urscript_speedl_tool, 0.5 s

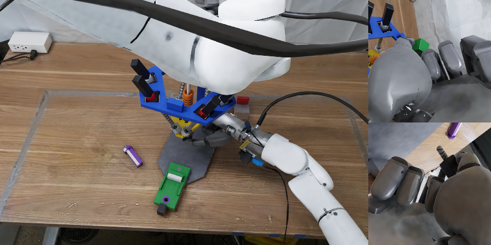R 13 743 530, -86 49 -15, 18 1 -98, 27, tips -29 -149 234, -28 -187 237, -7 -141 131, 15 -145 126, 32 -144 124. L 13 400 516, -75 48 46, 50 -6 86, 19, tips -47 146 236, -46 174 236, -18 134 146, 1 139 144, 16 150 121. Camera 853, 0 79 61, 100 -1 0

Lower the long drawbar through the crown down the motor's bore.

speedl(in_tool([0.000, 0.000, 0.000, 0.00, 0.00, 0.00]), a=5) # right
rq_move(255) # right
set_thumb([0.000, 0.000, 0.000]) # right
set_index([0.000, 0.000, 0.000]) # right
set_middle([0.000, 0.000, 0.000]) # right
set_ring([0.000, 0.000, 0.000]) # right
set_little([0.000, 0.000, 0.000]) # right
speedl(in_tool([-0.025, -0.001, 0.015, 0.00, 0.00, 0.00]), a=5) # left
rq_move(255) # left
set_thumb([0.000, 0.000, 0.000]) # left
set_index([0.000, 0.000, 0.000]) # left
set_middle([0.000, 0.000, 0.000]) # left
set_ring([0.000, 0.000, 0.000]) # left
set_little([0.000, 0.000, 0.000]) # left
